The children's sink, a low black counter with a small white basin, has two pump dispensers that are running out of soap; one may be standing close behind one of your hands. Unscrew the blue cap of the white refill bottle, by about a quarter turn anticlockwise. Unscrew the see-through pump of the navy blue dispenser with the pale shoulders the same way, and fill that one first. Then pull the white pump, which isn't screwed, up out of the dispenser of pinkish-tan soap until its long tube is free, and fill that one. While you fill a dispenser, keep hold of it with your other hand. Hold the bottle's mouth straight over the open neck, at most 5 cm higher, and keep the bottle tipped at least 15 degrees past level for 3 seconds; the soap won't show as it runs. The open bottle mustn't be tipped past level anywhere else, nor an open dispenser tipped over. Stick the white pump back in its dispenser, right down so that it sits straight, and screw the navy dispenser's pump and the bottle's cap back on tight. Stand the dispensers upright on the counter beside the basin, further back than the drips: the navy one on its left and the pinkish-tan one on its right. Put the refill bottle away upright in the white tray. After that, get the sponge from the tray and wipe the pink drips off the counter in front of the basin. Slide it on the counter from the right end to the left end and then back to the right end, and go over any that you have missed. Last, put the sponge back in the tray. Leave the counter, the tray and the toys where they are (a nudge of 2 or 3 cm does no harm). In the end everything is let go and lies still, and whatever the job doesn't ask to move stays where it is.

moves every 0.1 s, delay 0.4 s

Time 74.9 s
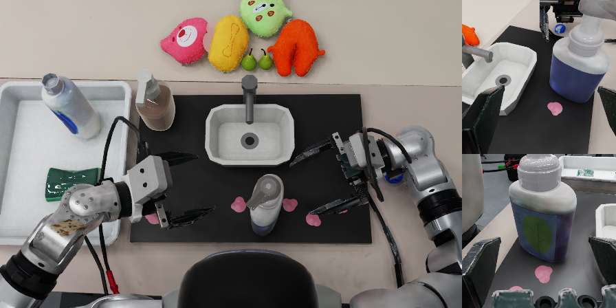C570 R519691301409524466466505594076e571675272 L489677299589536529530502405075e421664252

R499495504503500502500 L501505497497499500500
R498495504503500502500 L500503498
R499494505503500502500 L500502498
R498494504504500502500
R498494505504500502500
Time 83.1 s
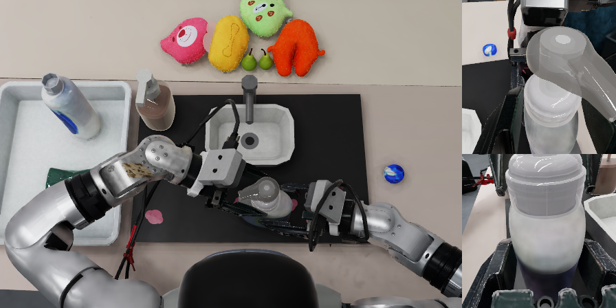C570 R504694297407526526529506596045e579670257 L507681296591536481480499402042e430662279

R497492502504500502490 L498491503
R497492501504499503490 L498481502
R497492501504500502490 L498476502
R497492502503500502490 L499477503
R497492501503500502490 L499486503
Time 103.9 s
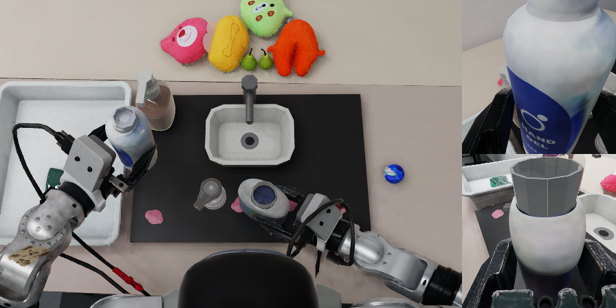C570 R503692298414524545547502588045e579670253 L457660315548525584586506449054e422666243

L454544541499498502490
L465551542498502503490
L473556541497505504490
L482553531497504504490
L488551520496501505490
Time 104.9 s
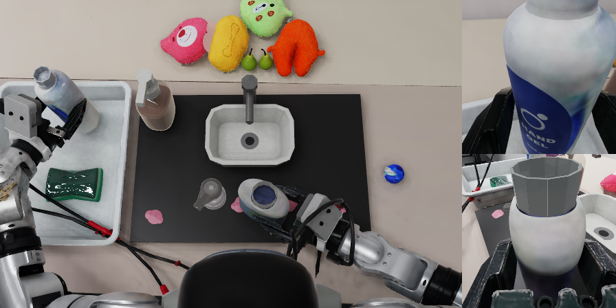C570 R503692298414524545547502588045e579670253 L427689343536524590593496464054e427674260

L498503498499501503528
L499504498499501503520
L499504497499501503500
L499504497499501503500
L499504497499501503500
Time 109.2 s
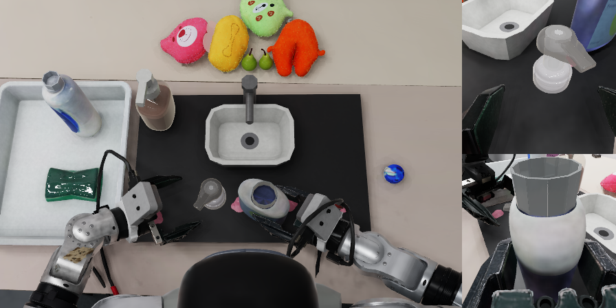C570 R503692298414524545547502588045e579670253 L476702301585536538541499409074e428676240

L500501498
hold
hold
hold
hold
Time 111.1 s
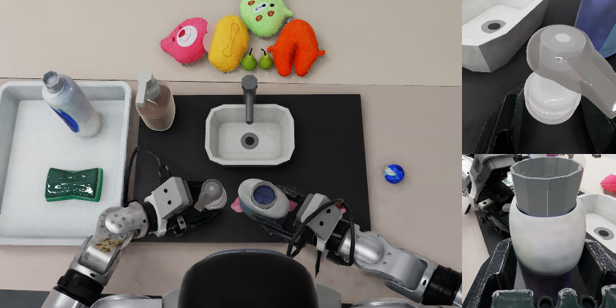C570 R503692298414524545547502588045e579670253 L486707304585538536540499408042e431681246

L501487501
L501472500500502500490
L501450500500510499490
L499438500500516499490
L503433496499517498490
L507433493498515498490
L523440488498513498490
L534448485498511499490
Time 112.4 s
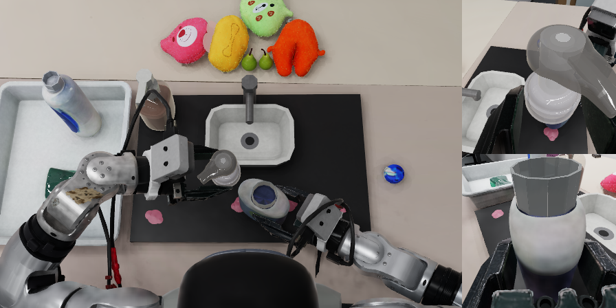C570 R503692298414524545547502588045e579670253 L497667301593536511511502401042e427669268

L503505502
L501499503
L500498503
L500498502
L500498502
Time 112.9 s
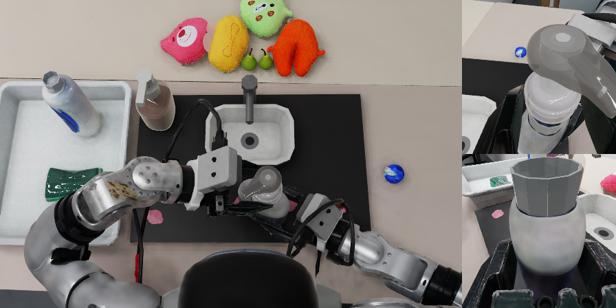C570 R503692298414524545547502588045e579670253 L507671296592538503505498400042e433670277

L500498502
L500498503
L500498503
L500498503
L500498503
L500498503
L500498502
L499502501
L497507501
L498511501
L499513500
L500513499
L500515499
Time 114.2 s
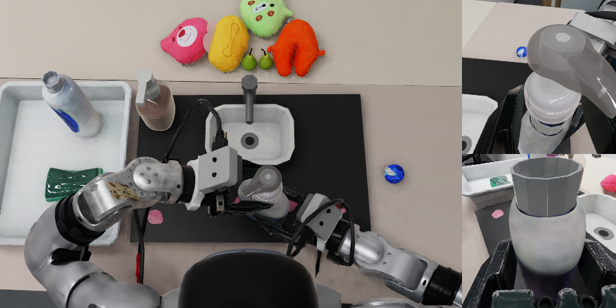C570 R503692298414524545547502588045e579670253 L507672297593537505506498400042e432671276

L500513500
L500513500
L500508501
R500498499 L500505501
R499497499501492501490 L500504499499505501490
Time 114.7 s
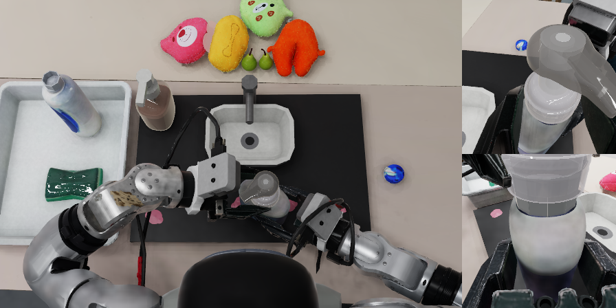C570 R504692298415525546548502588045e579670253 L507678297593537504505498400042e432674273

R498497499501485501490 L499503499499511501490
R498496499501478501490 L499502499499517501490
R499497498500474501490 L500501498499521500490
R499498498500471501490 L500502498499524500490
R499498498500469501490 L500502498499525500490
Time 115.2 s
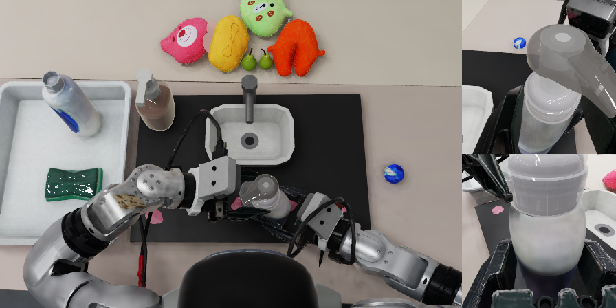C570 R504693298412526539541502591045e579670255 L507680297593537499500499400042e432674273

R500498498500468502490 L500502498499526500490
R500498498499468502490 L500502498499526500490
R501498498499470501490 L500502498499525500490
R501498498499471501490 L499501498499524500490
R501497500499475501490 L500501498500521500490e517488518
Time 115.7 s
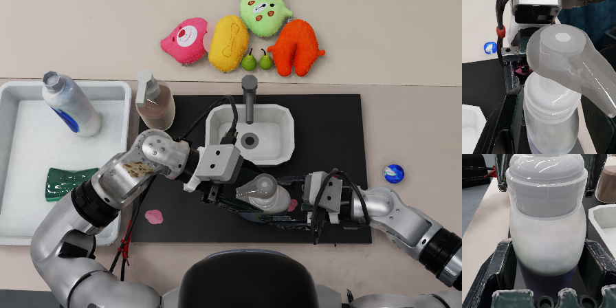C570 R503693297403526497498502600045e576671264 L506680296586538466464499407042e436671280

R501497500499478501490 L499501498500519500490e514486516
R501497500500487501490 L500498497500512499490
R501496499500493501490 L500496497499507499490
R500495498500496502490 L501494496500504498490
R500495499500497502490 L500494497500503499490e499493503
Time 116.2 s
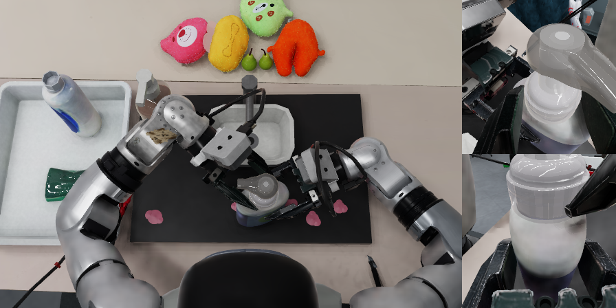C570 R503693297413525459458503591045e568675275 L506680297570538440436498423042e444669288

R500495499 L500495497e499493502
R500495500 L500495497501503499490
R501495500 L500495498501503498490
R500495500 L500495498501502498490
R500495500 L500495498501502498490
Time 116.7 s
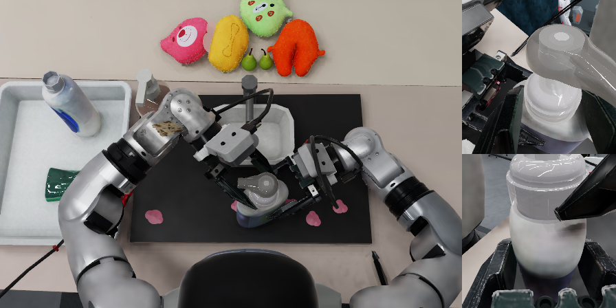C570 R503693297414524454454502589045e566675278 L506680296568537437433496426042e445666290

R500495500 L500495498501502499490
R500495500 L500495498501502499490
R500495500 L500495498501502499490
R500495500 L500495498501503498490
R500495500 L500495498501503499490
R500496500 L500496498
R500497500 L500497498
R500498499 L499497498
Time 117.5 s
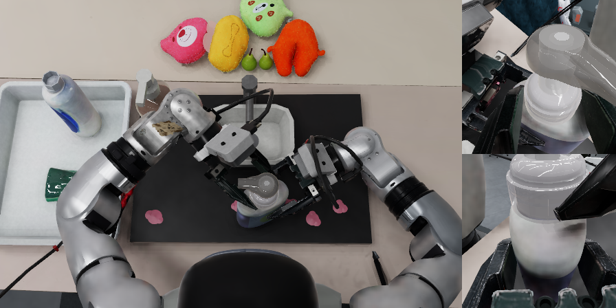C570 R503693297415525454453502588045e566675278 L506680296568537437433497426042e445666291

R500498499 L499498498
R499498500 L499498498
L499498498
L499498498
L500498498
L500498498
L500498498
L500498498
L500499498
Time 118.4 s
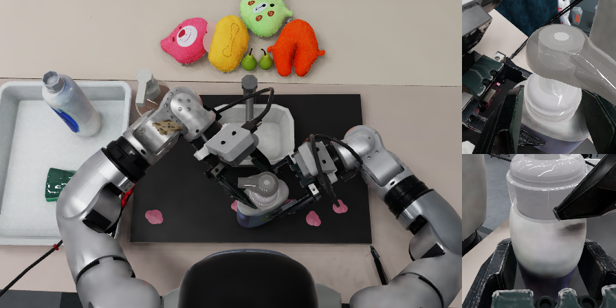C570 R503692297415524453452503588045e566675279 L506680296568537436432497426042e445665291

L500499498
L500499498
L500499498
L500499498
L500499498
hold
R500499500 L500499499500501499532
R500498500 L500499499500501499532
R500502505500504498490 L502500503499497500522
R501505506499504497490 L502501504499496501505e498495501
R501506506499504497490 L495497511498489499500e488493496
R501506506499504497490 L488492518496482496500
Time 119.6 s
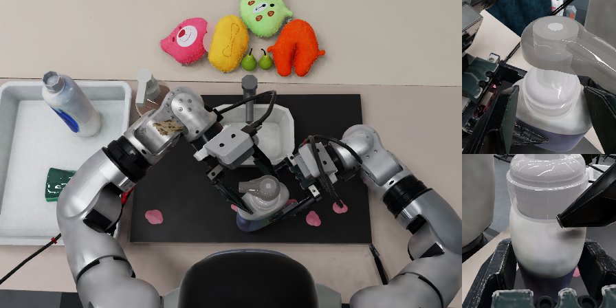C570 R503690295417522449448501585045e565675279 L505679295565536433429499430068e444665291

R501506506499505497490 L483490524493470490500
R501506506499505497490e504493502 L482489526491461484500
R501506505499504497490e504492502 L478490527492456481500
R501507505499504497490 L477489528495455480500
R501508504498505497490 L474490529499455481500
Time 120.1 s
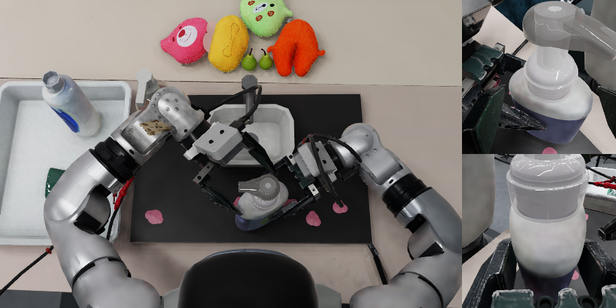C570 R503690295417522449448500585045e565675279 L501678298576532444441498419073e439664286

R502507506499505497490 L471492530501454482500
R502506505499505497490 L465496531504453485506
R502507505499504497490 L461500532505452488506
R502507505499504497490 L456505532505451493506
R502507505499504497490e503494502 L453511531504451497500
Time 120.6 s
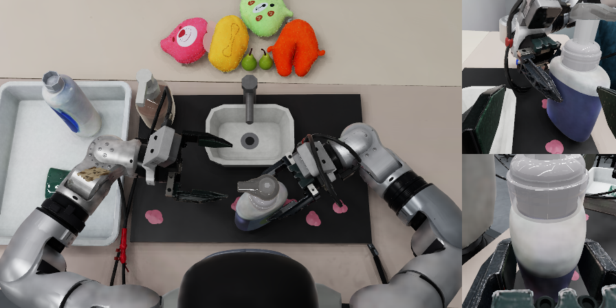C570 R503690295417522449448501585045e566673280 L490678308600505503503497400073e426668267

R501507505500505498490e503493502 L451518530500452502500
R501507506500505498490 L450524529496453506500
R502508505499505497490 L454528525489456509500
R502507506499505497490 L459531521484460510500
R502506506499505497490 L470526514485468508500
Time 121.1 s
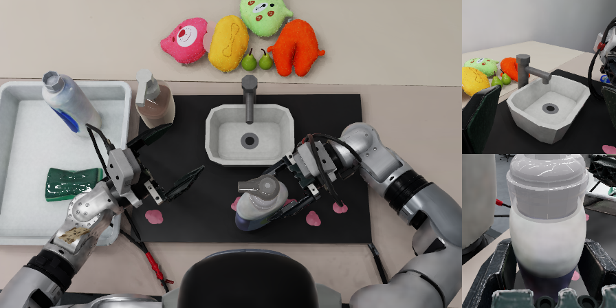C570 R503690295417522449447500585045e566672280 L473683320573493568568498427080e424670251

R502506506499504497490 L478520509488475506500
R502506506499504497490 L488514503493486504500
R502507506499505497490 L492511499495493504500
R501507505499505497490 L494508498497497503500
R501507505499504497490 L495507498497497503500
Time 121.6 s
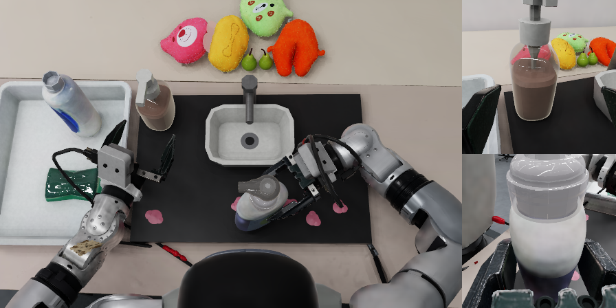C570 R503690295417521449448500585045e566671281 L459691329528510595596498472080e424672249

R502507505499504497490 L495507498497498503500
R502507505499504497490 L495507498497498503500
R502507506499505497490 L495507498497498503500
R501507506500505497490 L495507498497498503500
R501507506500505497490 L495507498498498503500
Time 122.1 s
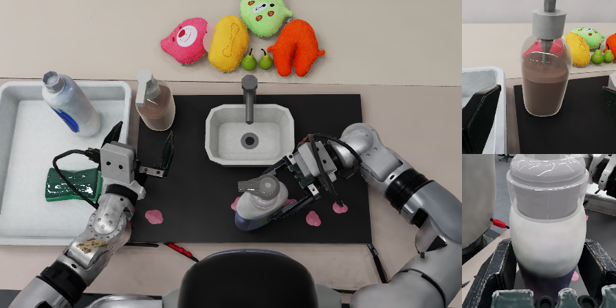C570 R503690295417521449448501585045e566671281 L459692329524513596597498476080e425673249

R502507505499505497490 L495506498498498503500
R502507505499504497490 L494506498498497503500
R502507505499504497490 L494506498497497502500
R502507505499504497490 L495506498497498502500
R501507505500505497490 L495507498497498502500
R502507506500505497490 L494507498497498503500
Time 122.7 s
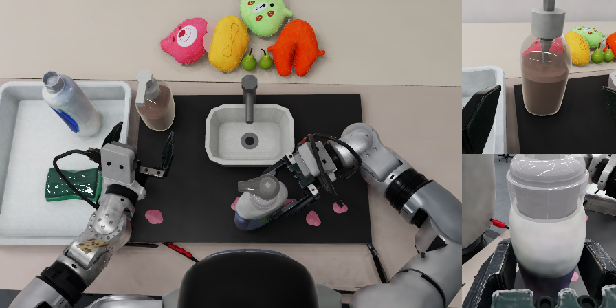C570 R503690295417521449448500585045e566671281 L459692329524513596597499476080e425673249

R502506504500504497490 L494507499498497503500
R502506503499503497490 L494507499498497503500
R502506503499503497490 L494507498497497502500
R502506503499503497490 L494507498497498503500
R501506503500502497490 L493507498497497503500
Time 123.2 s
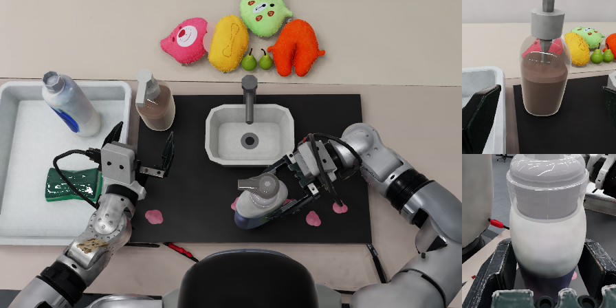C570 R503690296416521450449500586045e566671281 L459691329524513596597499476080e425673249

R501506503500502497490 L494507498497497503500
R502506503500503497490 L494507498497498503500
R502506503500503498490 L494507498497498502500
R502506503500503498490 L494507498497498502500
R501506503500503498490 L494507499498497502500
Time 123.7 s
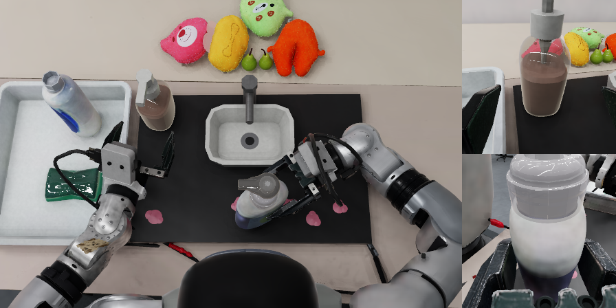C570 R503690296416522450449501586045e567671281 L459691329524513596597499476080e425673249

R501506503500502497490 L493507499498497502500
R501506503499502497490 L493507499498497503500
R502506503499503497490 L493507498497497503500
R501505503500503498490 L494507498497497503500
R501505503500503498490 L494507498497498503500
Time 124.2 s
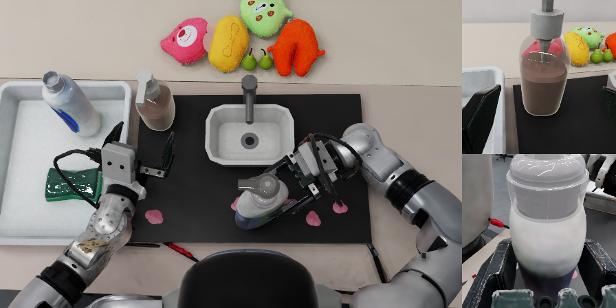C570 R503690296416522450449501586045e567671281 L459692329524513596597498476080e425673249

R501505503500503498490 L494507498497498503500
R502505503500502498490 L494507498498498503500
R502505503500502498490 L496509509498497502500
R502505503500503498490 L498511519498497502500
R501505503500503498490 L498514526496497503500
R501505503500503498490 L497518526495496504500
R501505503500503498490 L496518522495496504500
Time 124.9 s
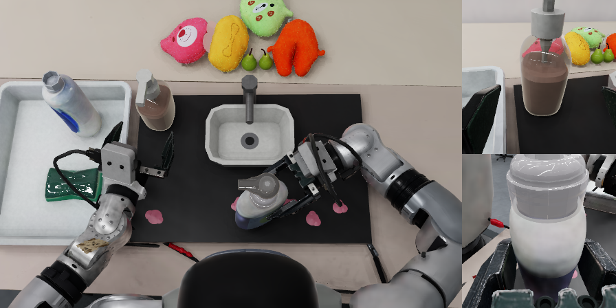C570 R503690296416522450449501586045e566671281 L459691330524512596597498476080e426674251

R501505503500503498490 L495518518495496503500
R501505503500503498490 L493515510496497504500
R502505503500503498490e502496501 L493512504496497503500
R502505503500502498490e502495501 L493509500497497503460
R501505503499502498490 L494507499497497503460
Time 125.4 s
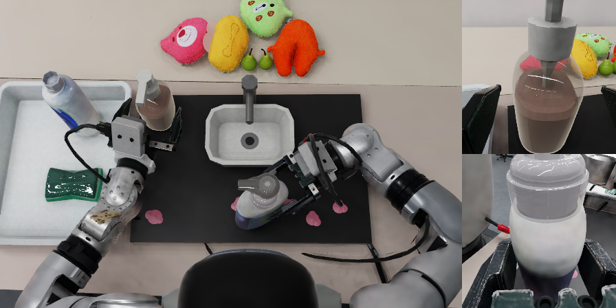C570 R503690296416522450449501586045e567671281 L461693342523512597597498477080e429678258

R501505504499503498490 L494506499498497503472
R501504503499503498490 L495506499498498503484
R501504504500503498490 L495506499498498502484
R501504504500503498490 L494506499498498502484
R501504504500503498490 L494507499498498502490
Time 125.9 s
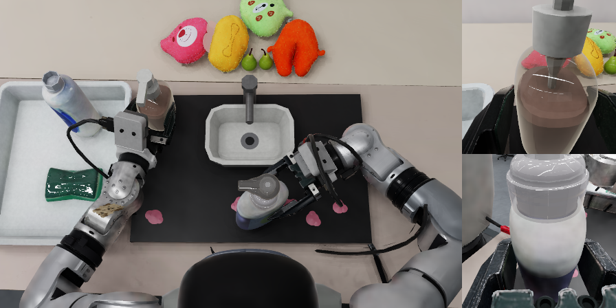C570 R503691296416522450449501586045e567670281 L461694343523513596597498477056e430679260

R501504504500503498490 L494507499498498502490
R501489504500504498490 L495496495498503503490
R501475504500505498490 L495485491498508503490
R486462515500515498490 L497480471498516502490
R471459526499525499490 L499476456500521499490
R457468537499533499490 L500483445501519498490
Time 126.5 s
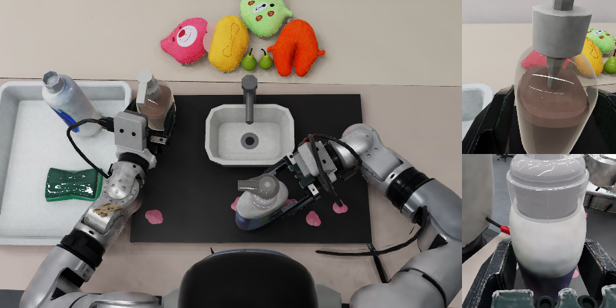C570 R503690296416522450449502586045e567668282 L461694343525514596597500475055e429676258

R452478543498536499490 L502485445504515497490
R449492549499539498490 L501492448505510498490
R450500553500542498490 L500496451506507500490
R456512557500546497490 L500500463506505501490e503493474
R462520559500549497490 L500503473505505501490e505500480
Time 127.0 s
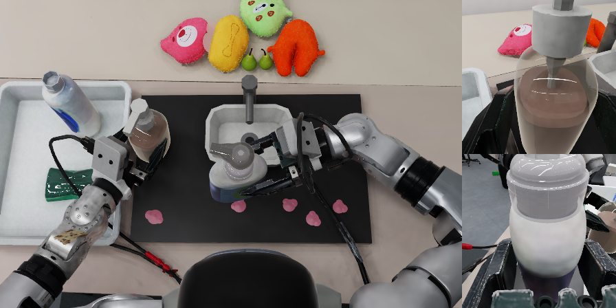C570 R489673306405522480480502598045e566663285 L460691322549520585587497450055e422665247

R476535557501549497490 L499507488503502501490
R489546555502548496490 L496515495
R503548541504537496490 L496513498
R508541527505524496490e480527485 L496509498
R510529516505513497490e491520487 L496505498
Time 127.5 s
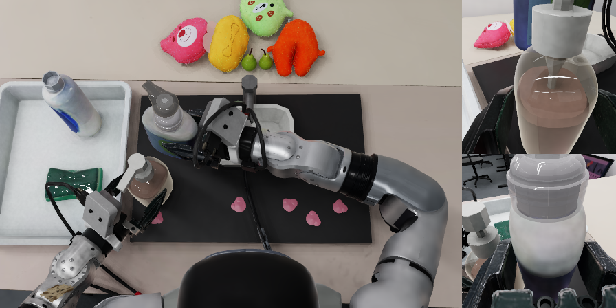C570 R466677325410523538540506592045e552669291 L461692306558514580581499442055e422660236

R507521510505507498490 L496504499
R506508508505504498490 L496504499
R505508505503503497490 L496504499
R505508503502502496532 L496504499
R505508503501502496532 L496504499
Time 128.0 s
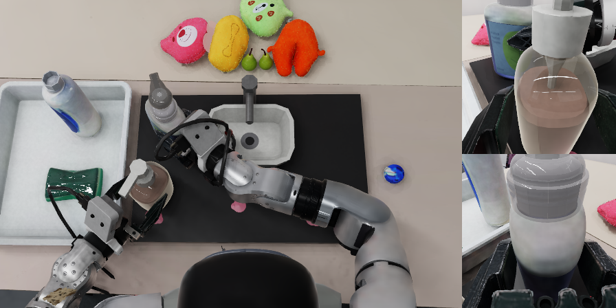C570 R465694334428524564567505574045e540680288 L461694306558514580581499441055e423662236

R505507502501502496524 L497504499
R505506502502502497506 L497503499
R504505502502502497500 L498503499
R504504502502502497500 L498503499
R504505502502502497500 L498503499
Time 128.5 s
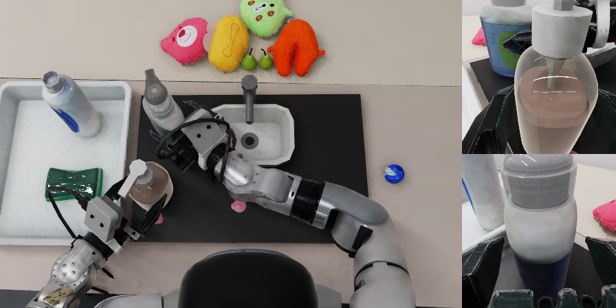C570 R465695335428524565568504573075e540681287 L461694306558514580581499442055e423662235

R504505502502502497500 L498503499
R504504502502502497500 L498503499
R504504501502502497500 L498503499
R504504501502502497500 L498503499
R504504501502502497500 L499503500
R504505502502502497500 L499503500
R504505502502502497500 L499503500
R503504502501501497500 L499503500
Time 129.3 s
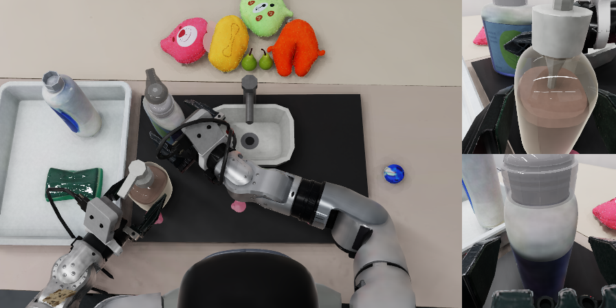C570 R465695335428524565568504573076e540681287 L461694305557514581582499442055e423662235

R503504501 L499503500
R503504501 L499503500
R503502501 L499503500
R502502501 L499503500
R502502501 L499503500
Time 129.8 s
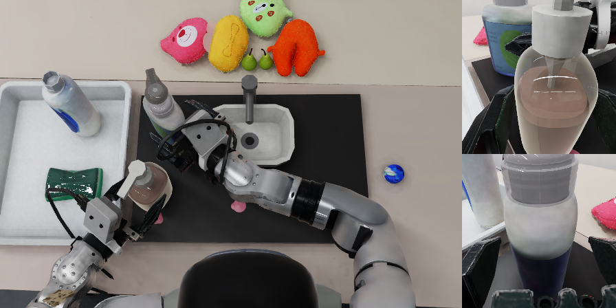C570 R466695335429525566568503573076e540681287 L461694305557514581582499442055e423662235

R502502502 L499502500
R502502502 L499502500
R502502502 L499502500
R502502501 L499502500
R502502501 L499502499
R502502501 L499502500
R501502501
R501501501
R510497492 L500501500
R519493483 L500499500500500500490
R524489475
R523489472
R524485466498487498494
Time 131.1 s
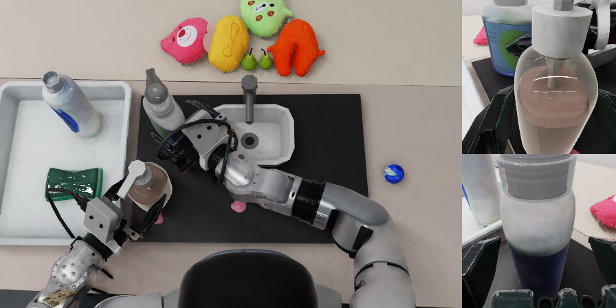C570 R467695335430525566569501573076e542680287 L461694305557514581581499442055e423662235

R526482462496475495494
R508482462501469504490
R486482461507467516492
R470486464510475523500
R467491465511483522500
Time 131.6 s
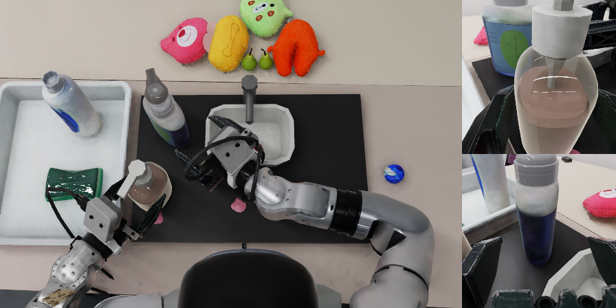C570 R480690324423529557560500580071e554680284 L460694306557514581581500442055e423662235

R473493469508490515500
R486495476505495507500
R495499486503499501500
R498500491e499506494
R500503497e499505494
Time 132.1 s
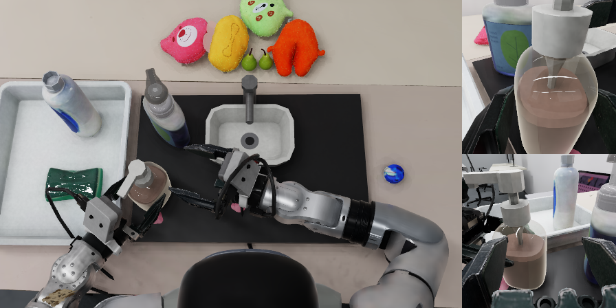C570 R469684307403500526526503597064e557681280 L460694306557514581582500442055e423662235

R501502499
hold
hold
R500502500
R500502500
